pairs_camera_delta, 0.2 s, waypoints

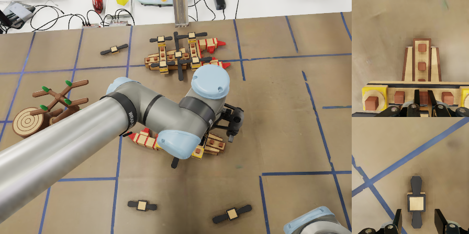R 573 221 647, 6 41 91, 85 45 -26, 46. L 91 54 728, 7 41 91, -33 87 -37, 13. Camera 786, -7 -41 -91

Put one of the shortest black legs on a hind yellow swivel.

R: position x=+1 y=+7 z=+14 rotation rx=+0.0 ry=+0.0 rz=+0.0 grip=-1 | L: position x=+1 y=+5 z=+8 rotation rx=-0.1 ry=-0.1 rz=+0.1 grip=-13
